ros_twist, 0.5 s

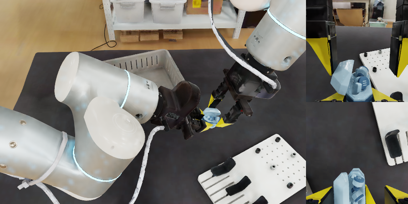R 500 -113 175, -5 36 -93, -99 -16 -1, 56. L 500 -91 140, 14 -80 -58, -98 -17 0, 23. Camera 101 47 681, 66 0 -75, -1 -100 -1

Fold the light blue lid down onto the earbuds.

right_twist: {linear: {x: -0.011, y: -0.006, z: 0.010}, angular: {x: 0.00, y: 0.00, z: 0.00}}
right_gripper: {position: 0.057}
left_twist: {linear: {x: 0.000, y: 0.000, z: 0.000}, angular: {x: 0.00, y: 0.00, z: 0.00}}
left_gripper: {position: 0.000}
